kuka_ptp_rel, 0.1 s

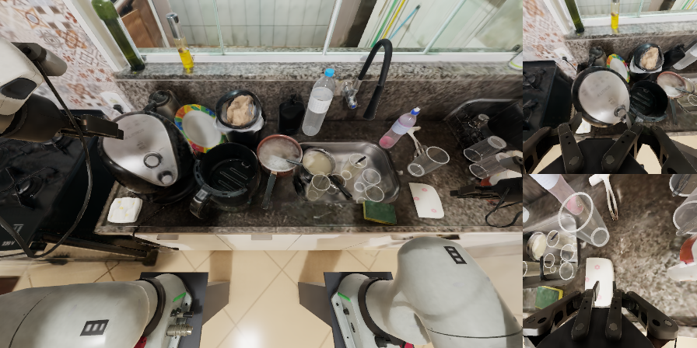R joints 98 -21 -158 -127 20 140 -69, 329 -733 85, 29 23 -93, -11 -96 -27, 30. L joints 4 -66 6 -163 2 126 8, 347 361 398, 49 -1 -87, -3 -100 0, 88. Camera 67 0 716, 49 0 -87, 0 -100 0

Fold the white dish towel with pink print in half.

R: PTP_REL {A1 -3.61, A2 2.27, A3 4.33, A4 -1.43, A5 -0.26, A6 0.45, A7 0.90}
R: GRIP(30.3)
